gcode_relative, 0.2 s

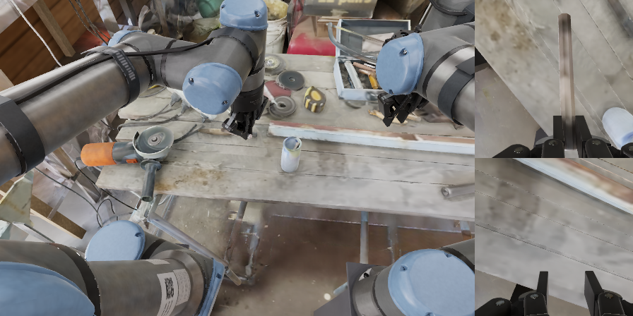R 370 -282 221, 0 0 -100, 37 -93 -1, 30. L 318 67 203, 2 3 -100, 81 -59 0, 12. Camera -119 -1 754, 54 12 -83, 12 -99 -6

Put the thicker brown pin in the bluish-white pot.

T1 G91 G1 X-0.4 Y1.4 Z-0.4 A-0.2 B0.7 C0.1 S30.4
T2 G91 G1 X11.2 Y-37.5 Z28.9 A-10.6 B8.0 C-0.7 S0.0
